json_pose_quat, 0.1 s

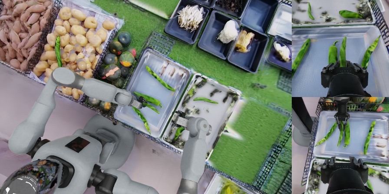R 424 -401 184, 2 30 -95, 99 10 5, 51. L 417 -211 11, 10 -49 -87, -99 4 -14, 21. Camera 392 -215 1354, 6 2 -100, 44 -90 0
{"right": {"position": [0.424, -0.401, 0.184], "rotation": [0.094, -0.658, -0.737, -0.121], "gripper": 0.051}, "left": {"position": [0.417, -0.211, 0.011], "rotation": [0.133, 0.657, -0.708, 0.222], "gripper": 0.021}}

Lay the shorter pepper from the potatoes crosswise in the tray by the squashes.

{"left": {"position": [0.414, -0.206, -0.047], "rotation": [0.131, 0.664, -0.705, 0.214], "gripper": 0.000}}
